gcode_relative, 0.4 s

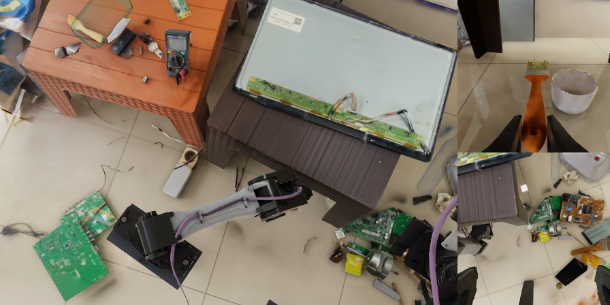R 271 -244 276, 45 0 -89, -1 -100 -1, 90. L 460 34 -237, 94 30 -13, 30 -95 -1, 18. Camera 53 29 1021, 21 14 -97, 56 -83 0

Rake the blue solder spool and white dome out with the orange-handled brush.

T2 G91 G1 X-0.1 Y0.4 Z-0.3 A0.0 B-0.1 C-0.1 S5.0
